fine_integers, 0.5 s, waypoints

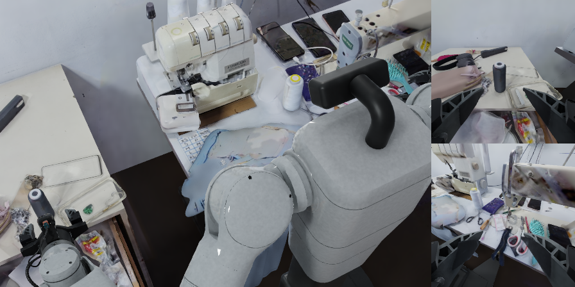R 261 -405 132, 77 30 -57, 37 -93 1, 79. L 348 528 32, 87 2 -49, 2 -100 0, 79. Camera -357 428 1178, 52 -25 -81, -43 -90 0
26100,-40453,13210,-25963,-5146,-13639,7880,34799,52837,3156,-27030,-215,-15821,7880

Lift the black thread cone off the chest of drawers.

26100,-40453,13210,-25963,-5146,-13639,7880,42181,54100,-2957,-27018,-484,-15656,7880
